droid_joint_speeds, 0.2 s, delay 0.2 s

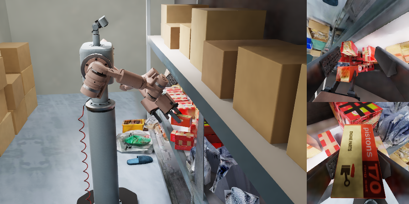R joints -28 110 10 -69 12 114 102, 491 -103 159, 63 -38 -68, -52 -85 0, 60. L joints 46 71 141 106 -38 -69 -14, 413 50 96, 51 -55 -67, 73 68 0, 73. Camera 85 -1768 893, 13 93 -34, 99 -14 0

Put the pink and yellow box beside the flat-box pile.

[-0.09, -0.02, -0.05, 0.06, -0.05, -0.10, 0.05, 0.78, 0.02, -0.02, 0.00, 0.00, -0.01, 0.05, 0.01, 0.12]
